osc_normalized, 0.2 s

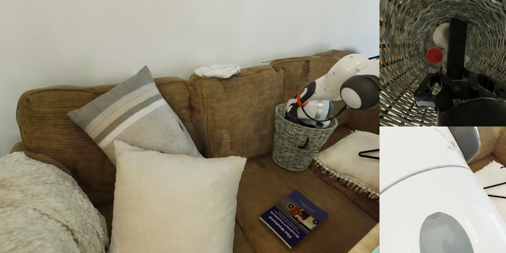R 571 -325 61, -12 6 -99, 83 -54 -13, 64. Camera 60 699 842, 70 -44 -56, -51 -86 3

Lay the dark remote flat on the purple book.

[0.003, -0.002, 0.003, 0.005, -0.004, 0.001, -0.48]
